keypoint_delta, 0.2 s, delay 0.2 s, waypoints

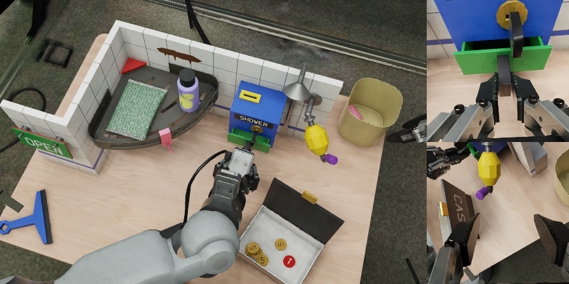R 337 729 365, -54 83 15, 70 35 62, 59. L 70 900 401, 25 58 77, 95 1 -31, 12. Camera 994, 0 90 43, 100 0 0

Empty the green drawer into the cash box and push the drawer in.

R500500500496499498503502502 L503500510491499504514500496
